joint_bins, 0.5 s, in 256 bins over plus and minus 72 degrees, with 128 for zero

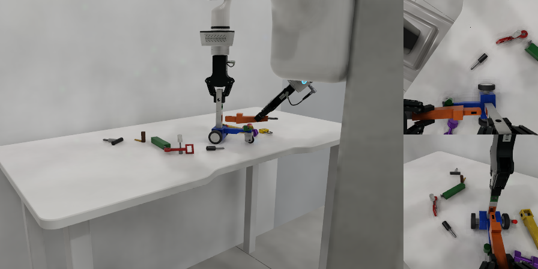R joints -6 91 -160 -118 -28 42 -302, 245 -88 87, 59 38 -71, 54 -84 -1, 18. L joints -97 -112 141 34 -89 -77 184, 355 -22 137, 0 0 -100, 85 53 0, 18. Camera -465 763 318, 73 -63 -26, -65 -76 0

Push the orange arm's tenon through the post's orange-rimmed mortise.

129 130 130 129 132 128 125 0 128 128 128 128 128 128 128 0
